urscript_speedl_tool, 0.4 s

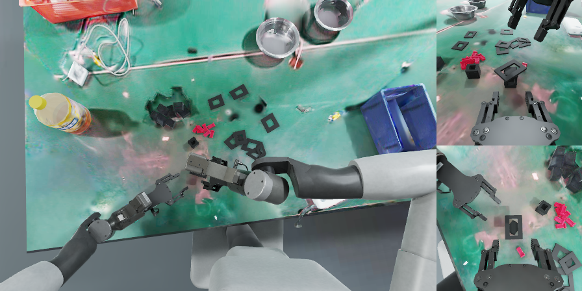R -29 725 23, -51 85 16, 29 0 96, 55. L -121 801 -8, 80 29 52, 54 0 -84, 45. Camera 857, 0 99 14, 100 0 0

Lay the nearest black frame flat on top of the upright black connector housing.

halt
